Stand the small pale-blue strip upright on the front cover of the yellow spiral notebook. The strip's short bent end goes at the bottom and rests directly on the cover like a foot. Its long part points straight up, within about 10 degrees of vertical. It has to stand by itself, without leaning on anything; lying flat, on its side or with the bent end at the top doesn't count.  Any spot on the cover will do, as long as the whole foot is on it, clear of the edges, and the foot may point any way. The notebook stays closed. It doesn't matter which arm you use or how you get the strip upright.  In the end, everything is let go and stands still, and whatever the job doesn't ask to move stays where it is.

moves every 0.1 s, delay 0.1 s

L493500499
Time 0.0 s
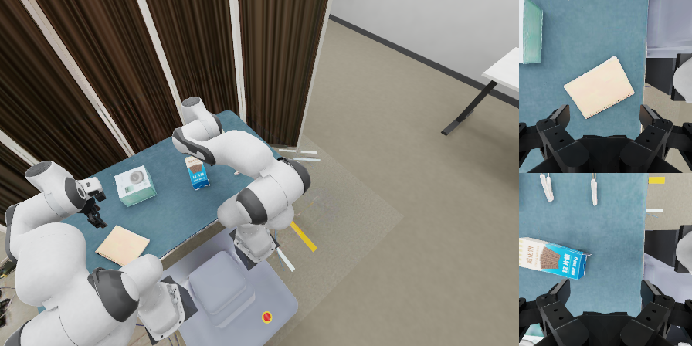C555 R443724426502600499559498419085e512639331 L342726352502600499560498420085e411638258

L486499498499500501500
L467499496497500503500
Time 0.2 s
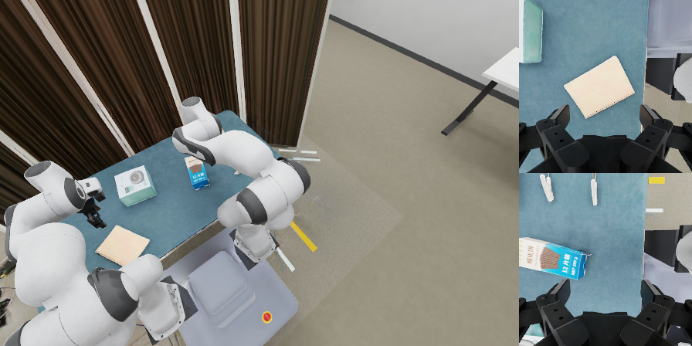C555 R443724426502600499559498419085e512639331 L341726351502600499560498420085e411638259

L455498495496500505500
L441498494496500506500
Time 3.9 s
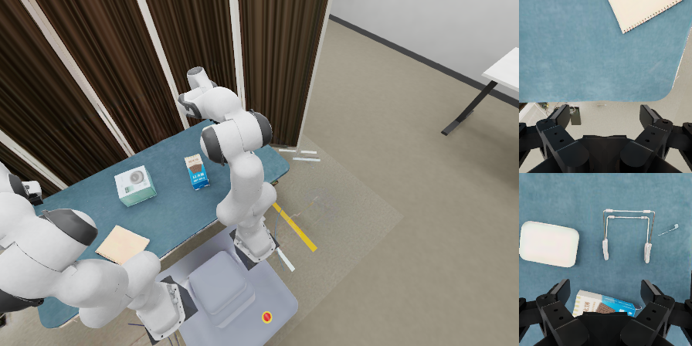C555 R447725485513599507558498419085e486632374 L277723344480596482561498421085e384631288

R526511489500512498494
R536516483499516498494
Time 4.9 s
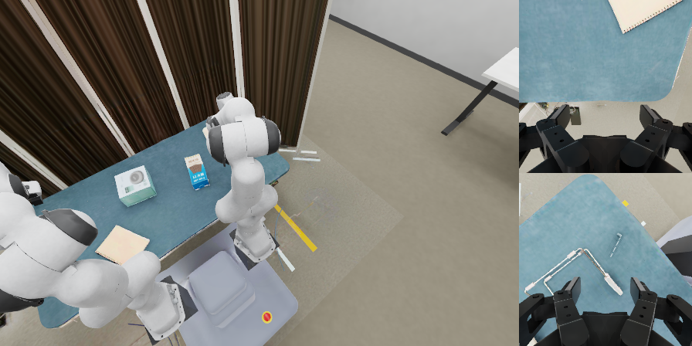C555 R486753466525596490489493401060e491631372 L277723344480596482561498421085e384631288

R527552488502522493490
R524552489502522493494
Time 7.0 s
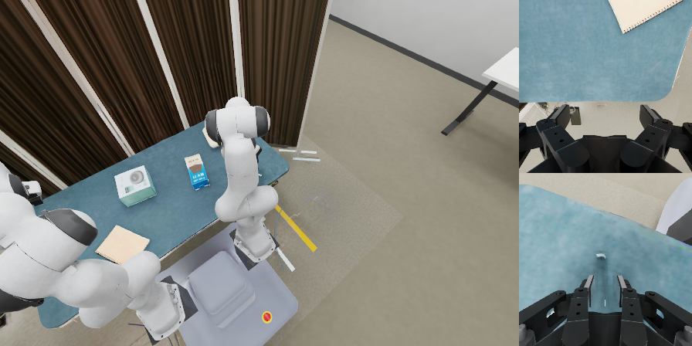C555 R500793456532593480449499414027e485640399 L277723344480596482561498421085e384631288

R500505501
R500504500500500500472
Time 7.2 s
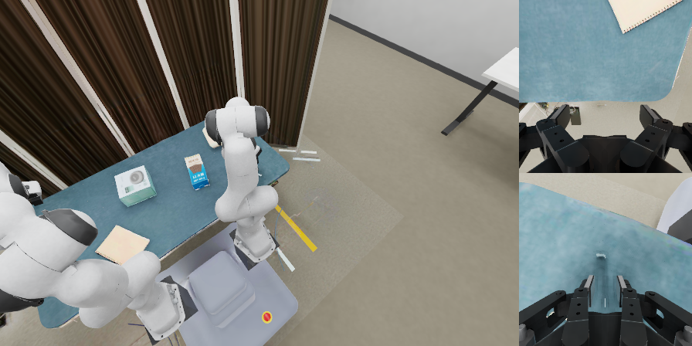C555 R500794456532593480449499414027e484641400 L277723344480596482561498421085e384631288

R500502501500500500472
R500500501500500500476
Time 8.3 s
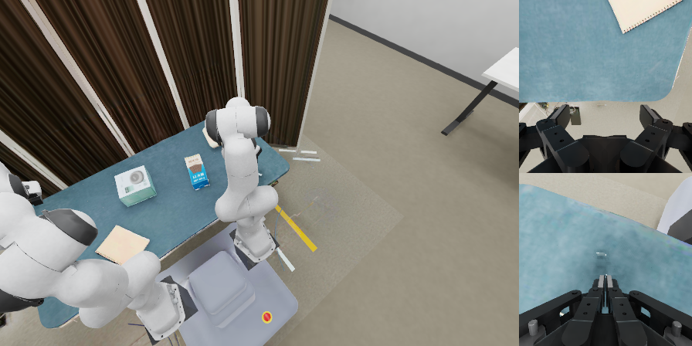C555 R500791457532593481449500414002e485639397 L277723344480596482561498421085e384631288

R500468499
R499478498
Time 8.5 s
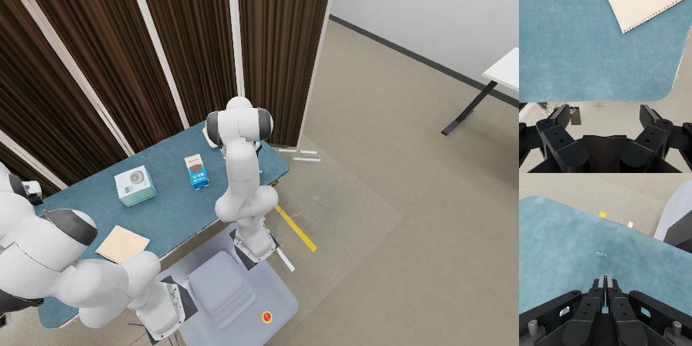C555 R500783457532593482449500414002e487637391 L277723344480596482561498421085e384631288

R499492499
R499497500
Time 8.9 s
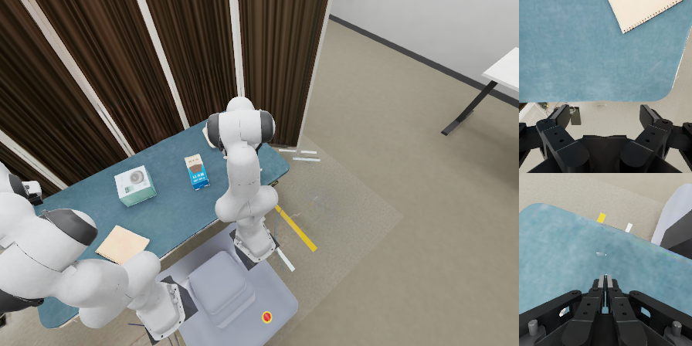C555 R500780456532593481449500414002e488635387 L277723344480596482561498421085e384631288

hold
hold
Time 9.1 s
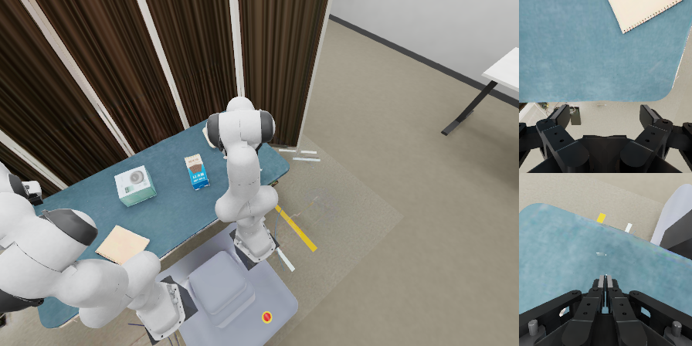C555 R500780456532593481449500414002e488635387 L277723344480596482561498421085e384631288

hold
hold
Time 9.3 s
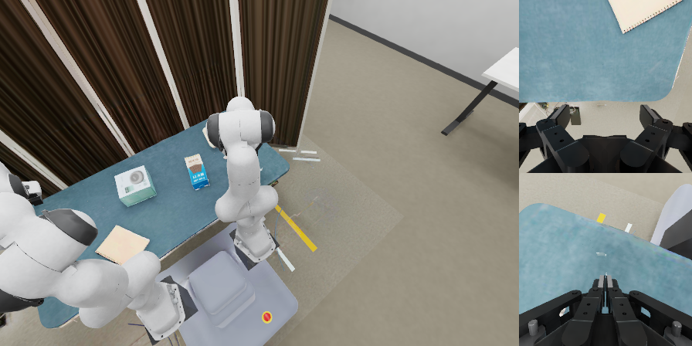C555 R500780456532593481449500414002e488635387 L277723344480596482561498421085e384631288

R494498496498499501498
R489496493497498503498
R473493483494495506498
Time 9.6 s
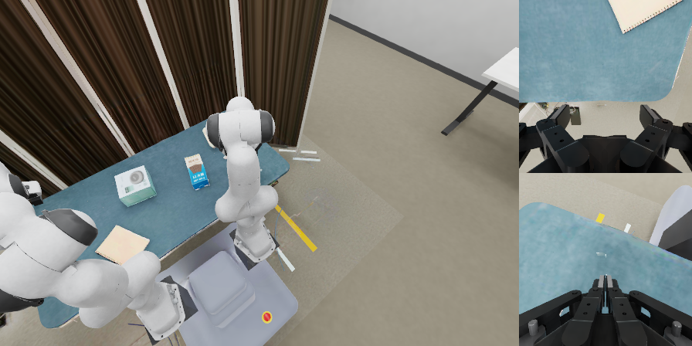C555 R499779456531593480450498413002e488635387 L277723344480596482561498421085e384631288

R463492474492492509498
R450493465489490511498
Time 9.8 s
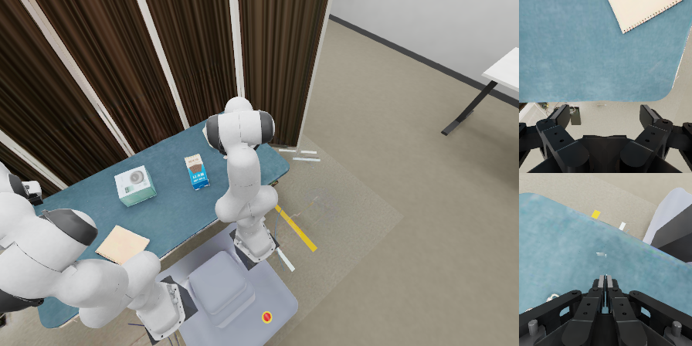C555 R493778452527593477455491411002e487634384 L277723344480596482561498421085e384631288

R446494464489489513498
R444495463489488514498
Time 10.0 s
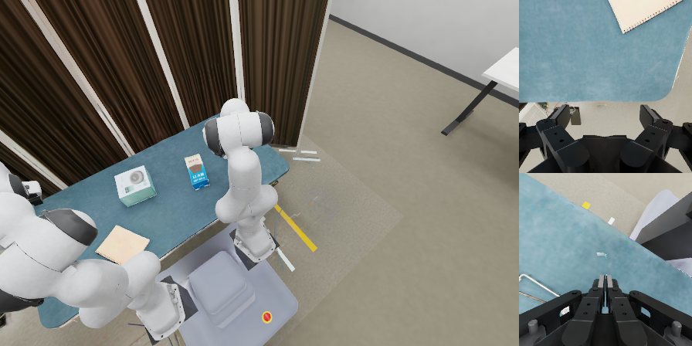C555 R482777445522593471463480409002e487633381 L277723344480596482561498421085e384631288

R444495462490488515498
R445496462490489515498
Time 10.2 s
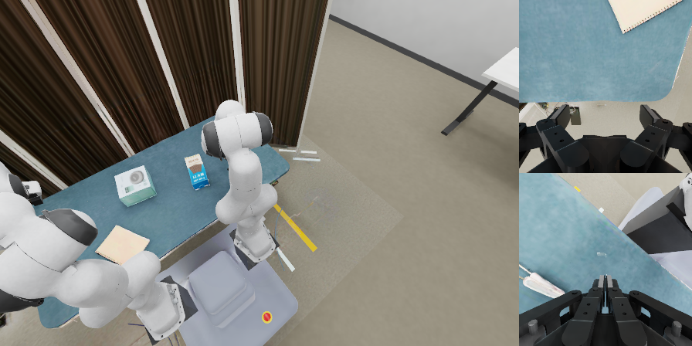C555 R470776437515593465475470408002e486633378 L277723344480596482561498421085e384631288

R445497463491489516498
R445498463492489516498
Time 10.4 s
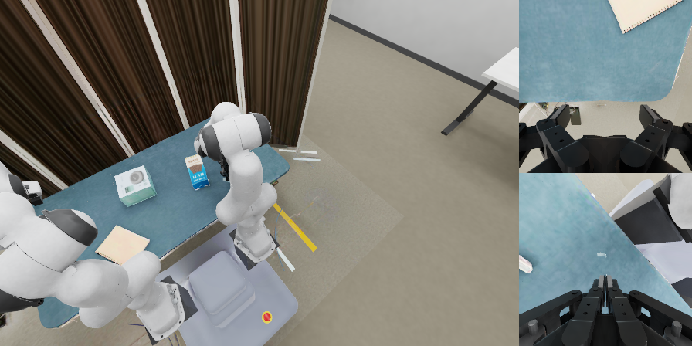C555 R458775429508591460487461409002e485632376 L277723344480596482561498421085e384631288

R445498462492490516498
R445498462493490517498
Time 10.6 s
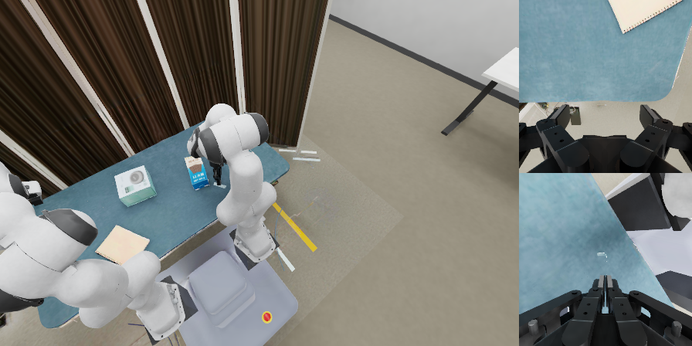C555 R447774422501589455499455411002e483632375 L277723344480596482561498421085e384631288

R445499464493490517498
R446501464494490518498
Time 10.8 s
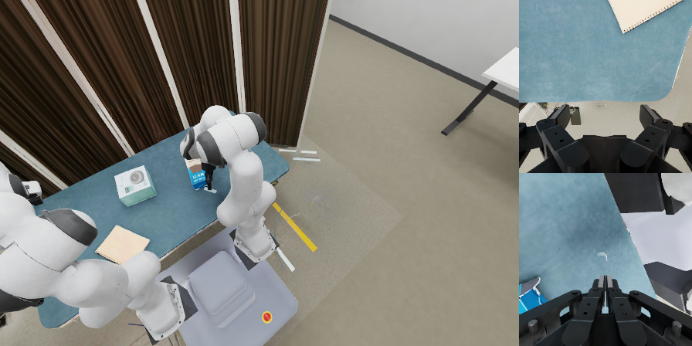C555 R435774414493586450512451414002e481632374 L277723344480596482561498421085e384631288

R444501464495490518498
R444501465496491518498
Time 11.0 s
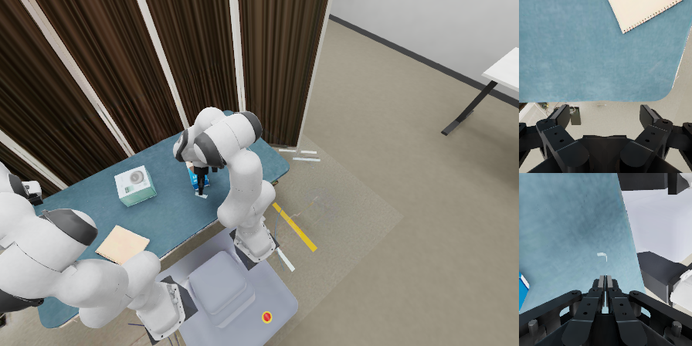C555 R423774406486583445526450417002e479633375 L277723344480596482561498421085e384631288

R444501464496491518498
R445503464496492519498
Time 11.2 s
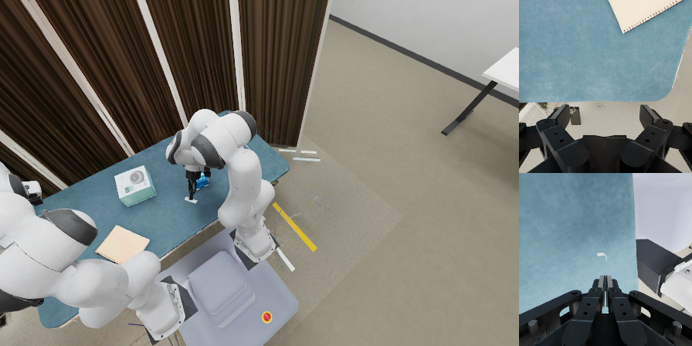C555 R411773398480579442538452421002e475633375 L277723344480596482561498421085e384631288

R445503465497492519498
R445503465498493519498
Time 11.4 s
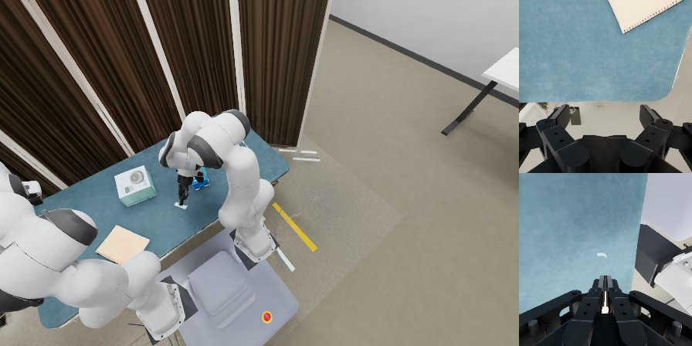C555 R400773391473573438550456426002e471635377 L277723344480596482561498421085e384631288

R444502465499493520498
R444504465499494520498
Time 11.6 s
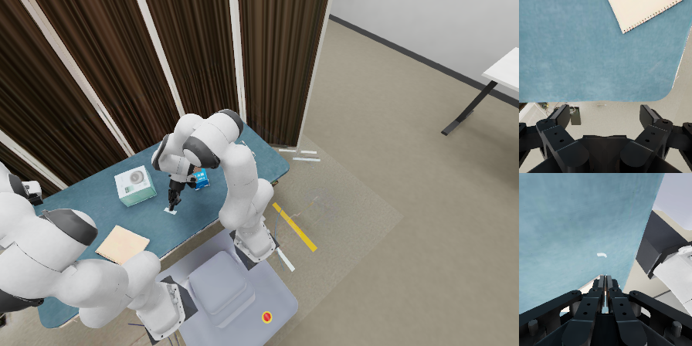C555 R388773383466568435561463430002e466636378 L277723344480596482561498421085e384631288

R445504466499494520498
R444505465500495520498
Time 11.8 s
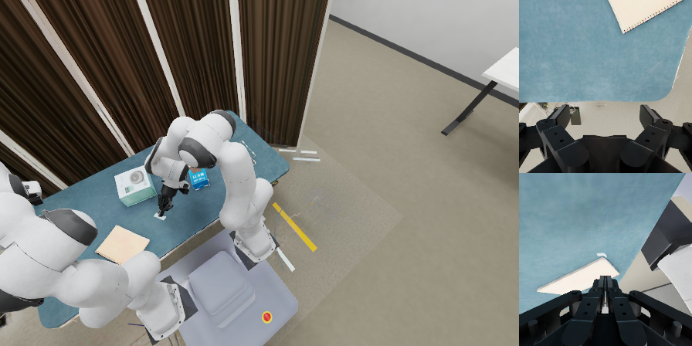C555 R377774375460562433569472433002e461639380 L277723344480596482561498421085e384631288

R444505465501496519498
R445507465501497516498
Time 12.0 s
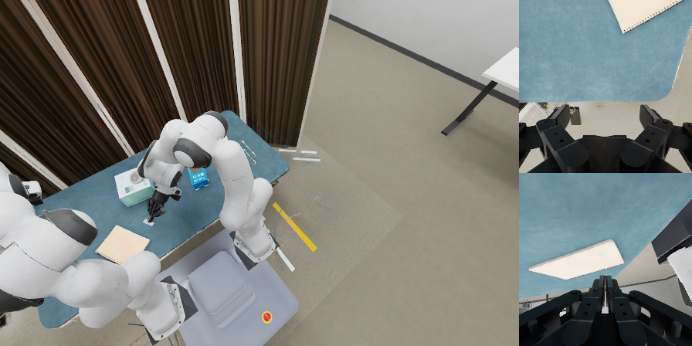C555 R365774368454556431575483436002e455642383 L277723344480596482561498421085e384631288

R444507465501497514498
R448509469501498510498
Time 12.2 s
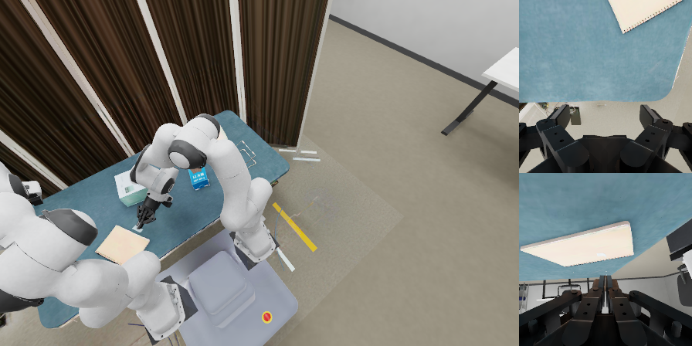C555 R353775360450550430578492438002e449647384 L277723344480596482561498421085e384631288

R452510471501499507498
R463511478501500503498
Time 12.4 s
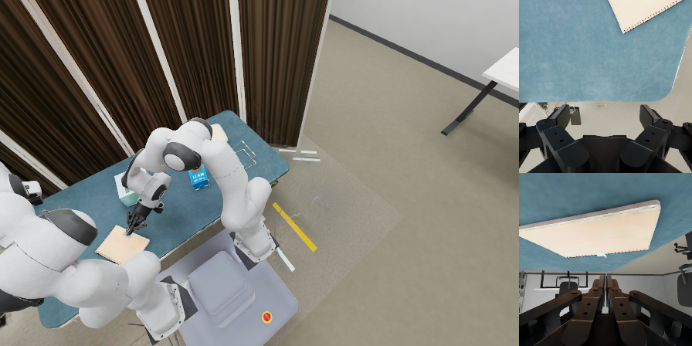C555 R343777354447547429580498439002e442652385 L277723344480596482561498421085e384631288

R471512483
R487516493
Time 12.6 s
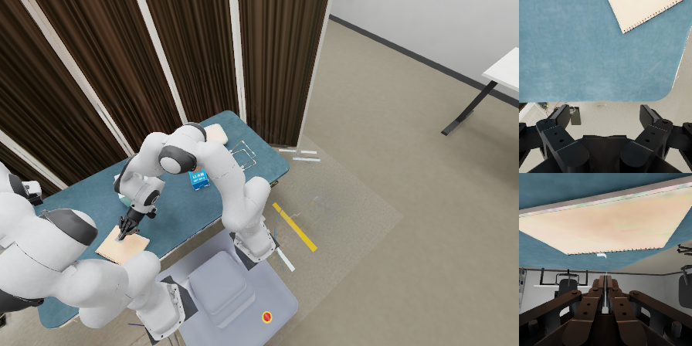C555 R335779349446546429580500440002e437656385 L277723344480596482561498421085e384631288

R495518498
R501516502
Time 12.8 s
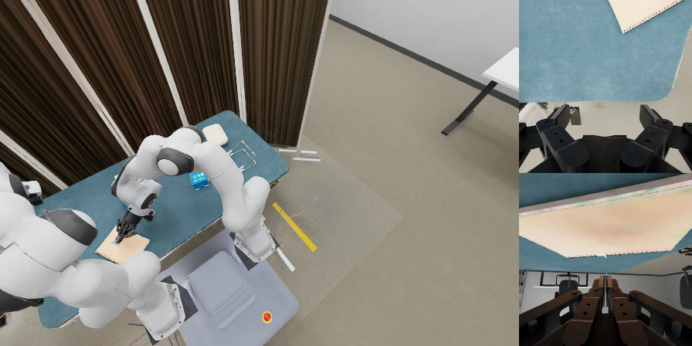C555 R333782347447547430580500439002e435659386 L277723344480596482561498421085e384631288

R500512502
R499506501
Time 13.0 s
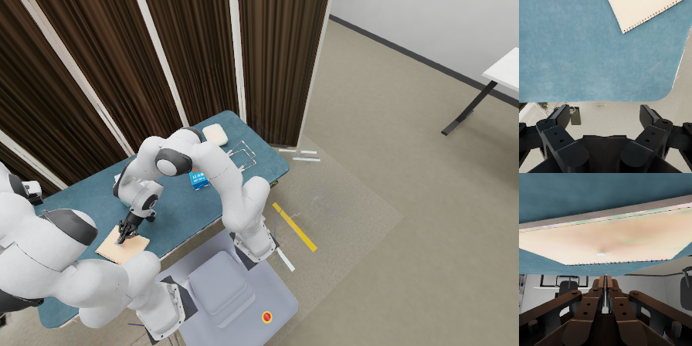C555 R333786348446547430579500439002e433661387 L277723344480596482561498421085e384631288

R499504501
R500503501
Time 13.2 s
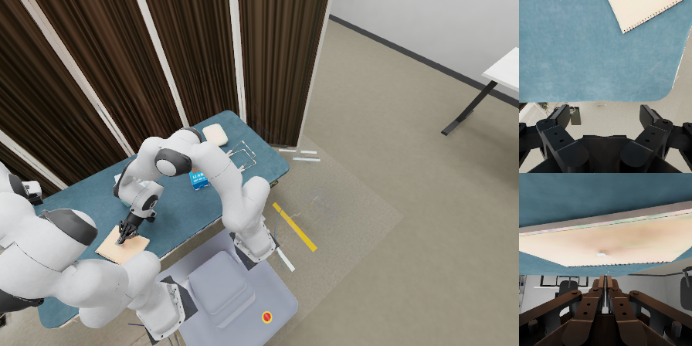C555 R333786348446546430579500439002e433662387 L277723344480596482561498421085e384631288

R500503501
R500503500
R500503500
R500503500
R501503500
R501503500
R501503500
R501503500
R501503500
R501503500
R501503500
R501503500
R501502500500500500524
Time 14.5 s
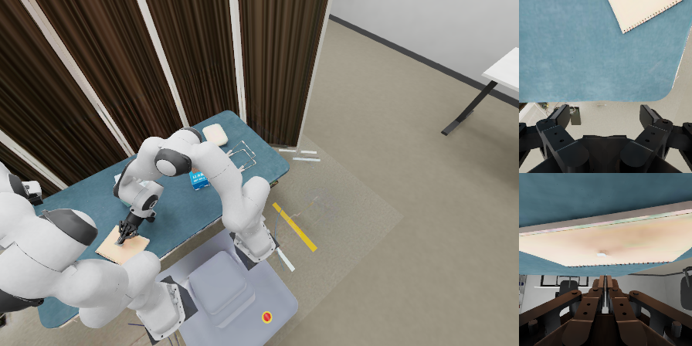C555 R333786348446546430579500439002e433662387 L277723344480596482561498421085e384631288

R501502501500500500524
R501501501500500500537
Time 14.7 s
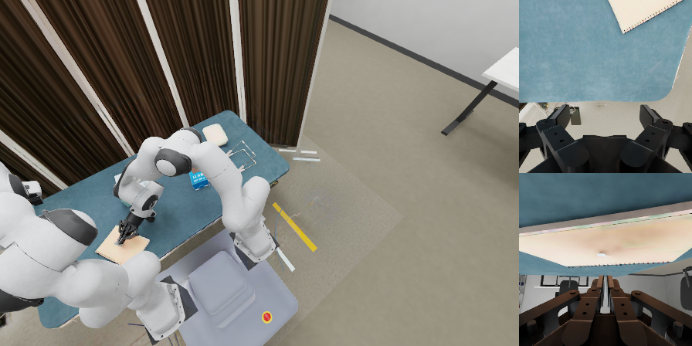C555 R333787348446546430579500439010e432662387 L277723344480596482561498421085e384631288

R499496500500500501528
R502491504500500501523
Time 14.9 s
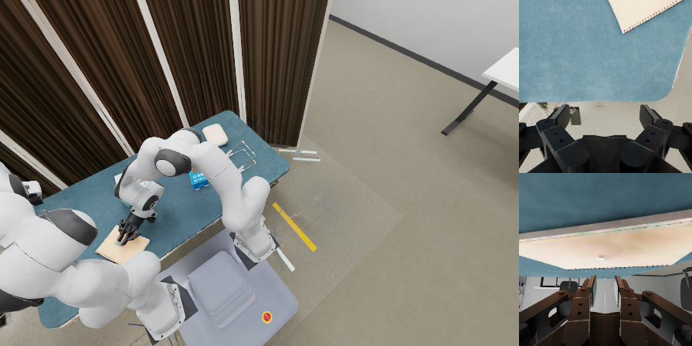C555 R333787348446547430579500439028e432662387 L277723344480596482561498421085e384631288

R506488507500500500514
R513478518500500500514
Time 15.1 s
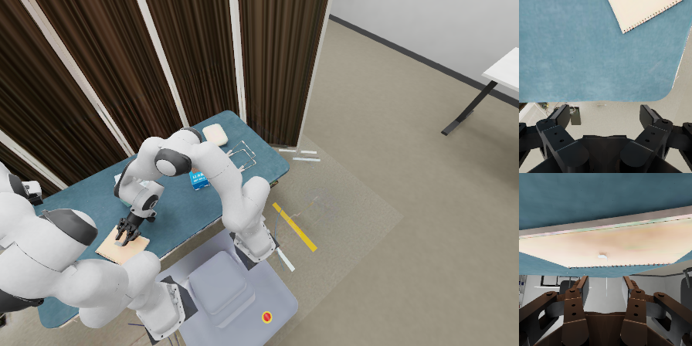C555 R333786349446547430579501439044e433661387 L277723344480596482561498421085e384631288

R518470525499499500509
R517464528499500500515
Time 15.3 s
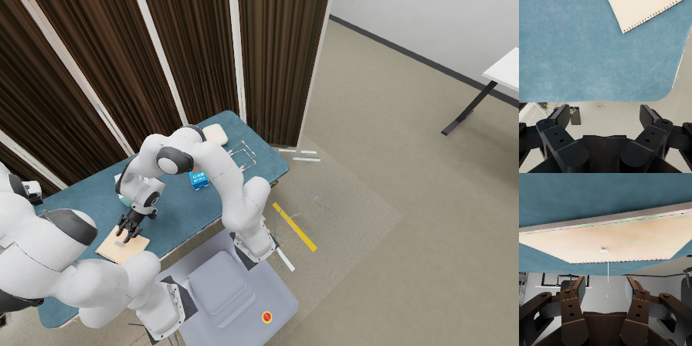C555 R335782353446547430579501439052e436658387 L277723344480596482561498421085e384631288

R513463526499500500509
R505473516500499499510
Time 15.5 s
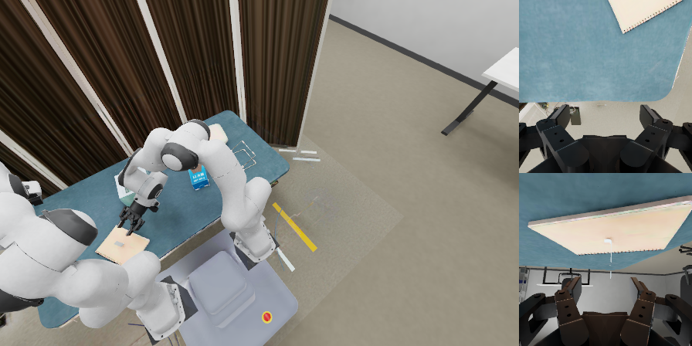C555 R338775359445546430579501439061e442653387 L277723344480596482561498421085e384631288

R502481509
R501494502
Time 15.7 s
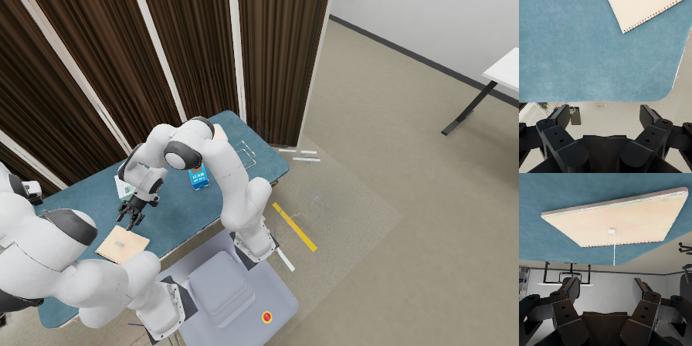C555 R339769362446546430579501439067e445650386 L277723344480596482561498421085e384631288

R502497500
R502498500
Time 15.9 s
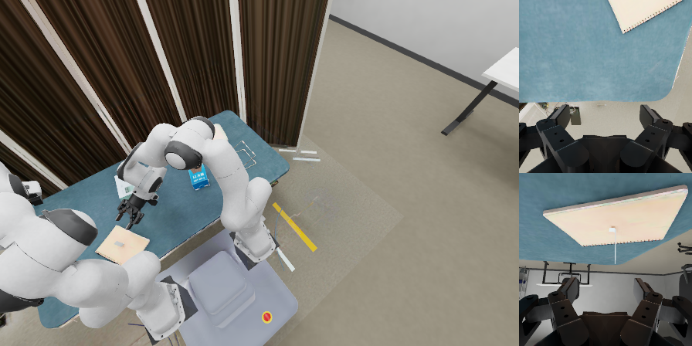C555 R339769362446547430579500439068e445649386 L277723344480596482561498421085e384631288

R502498500
R501498500
R501498500
R501498500
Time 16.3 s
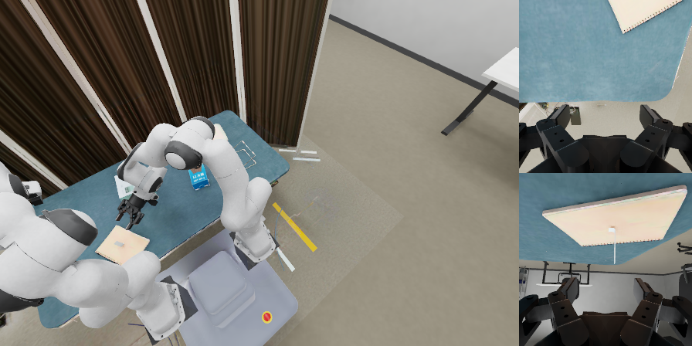C555 R339769362446546430579500439068e446649386 L277723344480596482561498421085e384631288

hold
hold
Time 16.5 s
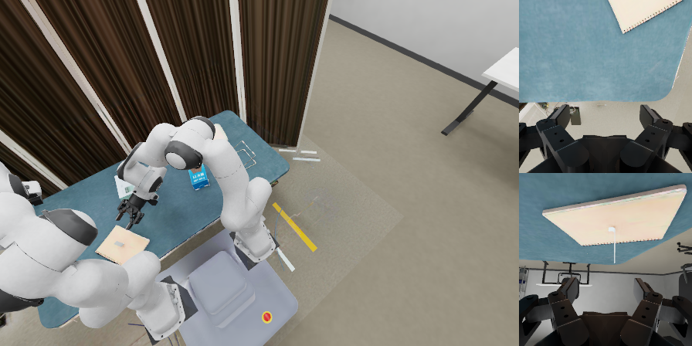C555 R339768362446546430580500439068e446649386 L277723344480596482561498421085e384631288

hold
hold
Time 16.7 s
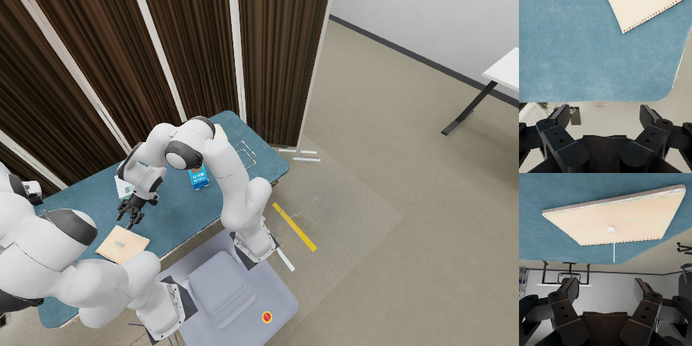C555 R339768362446546430580500439068e446649386 L277723344480596482561498421085e384631288

hold
hold
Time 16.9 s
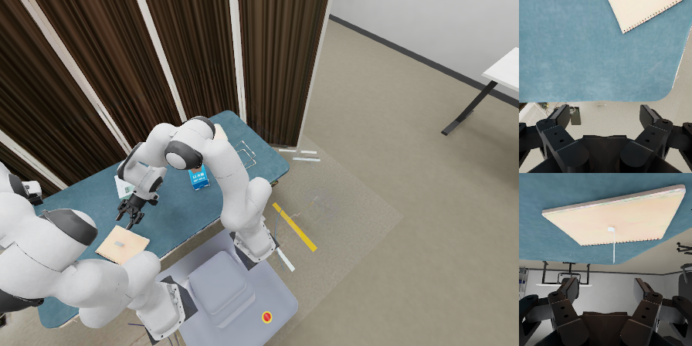C555 R339768362446546430580500439068e446649386 L277723344480596482561498421085e384631288

hold
hold
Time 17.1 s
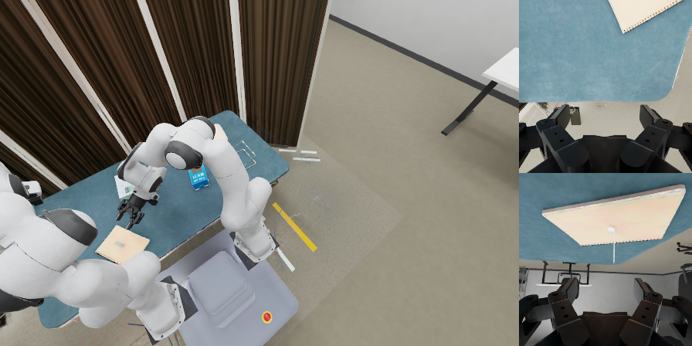C555 R339768362446546430580500439068e446649386 L277723344480596482561498421085e384631288

hold
hold
